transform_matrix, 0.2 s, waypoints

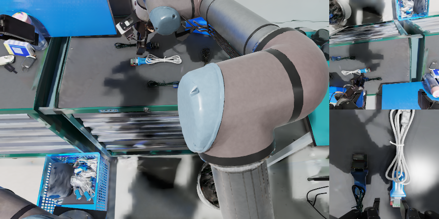R 664 191 64, -4 27 -96, -99 -14 0, 36. L 374 353 417, 48 -2 -88, 3 100 -1, 88. Camera 77 13 751, 43 7 -90, 9 -100 -4
right matrix: 0.133 -0.990 -0.037 0.664 -0.953 -0.138 0.271 0.191 -0.273 -0.001 -0.962 0.064; gripper: 0.036
left matrix: -0.876 0.034 0.481 0.374 0.025 0.999 -0.024 0.353 -0.482 -0.009 -0.876 0.417; gripper: 0.088

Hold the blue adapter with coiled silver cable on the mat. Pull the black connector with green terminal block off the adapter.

right matrix: 0.144 -0.989 -0.040 0.640 -0.956 -0.149 0.254 0.173 -0.257 0.002 -0.966 0.066
